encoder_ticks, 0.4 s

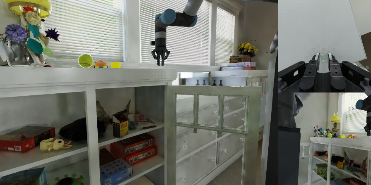R joints -222 -52 86 -124 -90 -2, 597 -361 429, -1 1 -100, -64 -77 0, 18. Camera 120 539 349, 59 -80 -11, -81 -59 -2
-482,1460,3026,641,1026,2020,18

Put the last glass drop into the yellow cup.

-398,1421,3022,680,1027,2104,0
